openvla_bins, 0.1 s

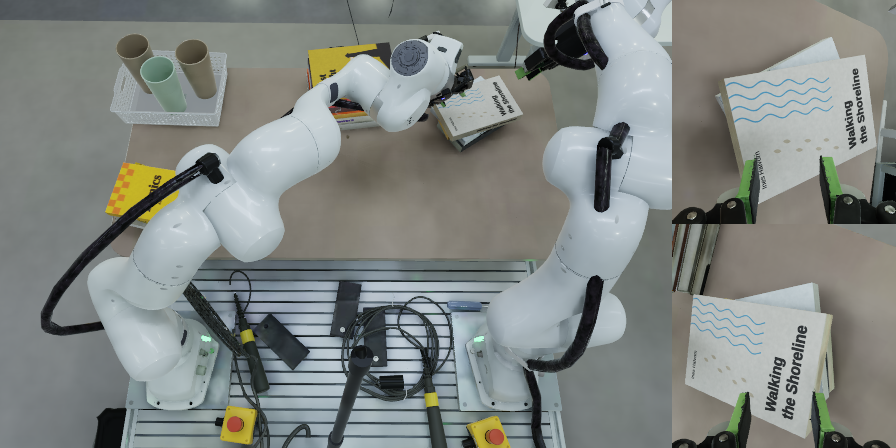R 477 -380 1250, -54 30 78, 77 -20 61, 46. L 284 -314 1218, 43 -3 90, 84 -35 -42, 45. Camera 1171, 0 -40 -92

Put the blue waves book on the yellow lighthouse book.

128 129 131 128 128 128 135 128 130 131 128 128 128 134
